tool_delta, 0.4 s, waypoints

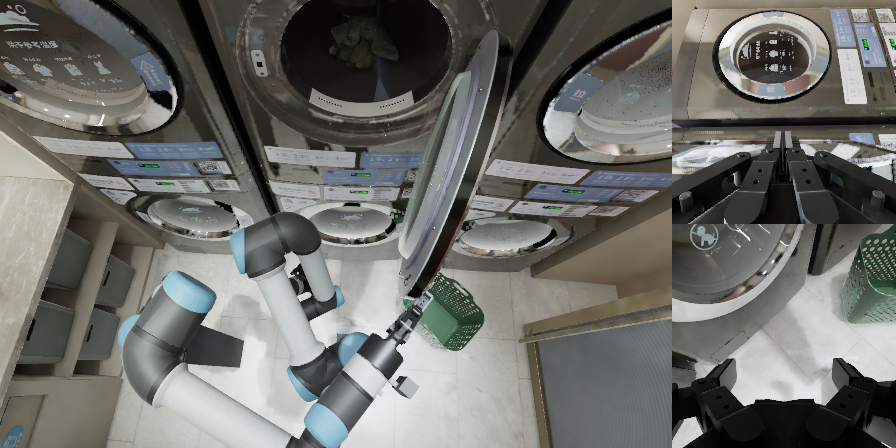R -92 1562 366, 39 85 35, 68 0 -74, 85. L 167 737 130, 66 0 75, 0 100 1, 1. Camera 2198, 0 93 37, 100 0 0

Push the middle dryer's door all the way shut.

R500500500501500500501 L467498488500501499499
